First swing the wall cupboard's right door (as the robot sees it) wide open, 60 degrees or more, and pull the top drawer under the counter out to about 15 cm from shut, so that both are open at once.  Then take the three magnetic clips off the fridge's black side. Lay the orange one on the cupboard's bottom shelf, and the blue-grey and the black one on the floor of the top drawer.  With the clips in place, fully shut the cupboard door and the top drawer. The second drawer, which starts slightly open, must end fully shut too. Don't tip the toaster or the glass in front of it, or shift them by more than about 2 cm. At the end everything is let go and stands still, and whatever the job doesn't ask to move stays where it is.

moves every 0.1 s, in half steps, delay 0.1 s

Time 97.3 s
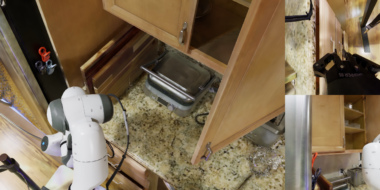C558 R439892402557581516447551432026e446730378

R499502524509492495500
R500496523508494497500
R503494523508494497500
R503492523506494498500
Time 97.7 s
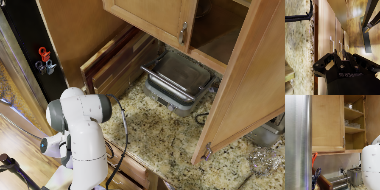C558 R439894402558580517448552433026e445732379

R502492522506494498500
R499492518506494498500
R500494513
R499494506
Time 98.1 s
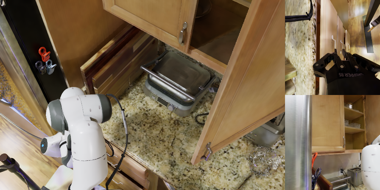C558 R439893404558579520450554433026e445732379

R498496501
hold
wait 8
R515512509
R527524514
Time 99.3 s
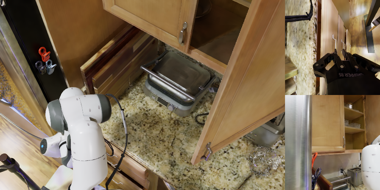C558 R439893405558579521450555433026e444732379

R533534519502500499500
R532542518
R523546513
R513546507
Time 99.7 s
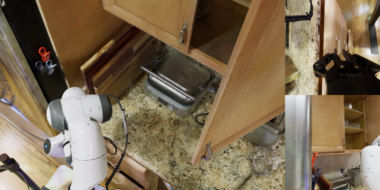C558 R444894408559577524452557433026e445733380

R509544505
R508542504
R507542502
R508542501495504504500
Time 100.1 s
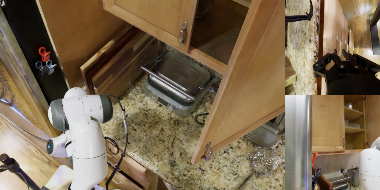C558 R446897409560576524453558434026e445736382

R508542501497504505500
R506536501497502505500
R502532499497502505500
R499528496497502505500
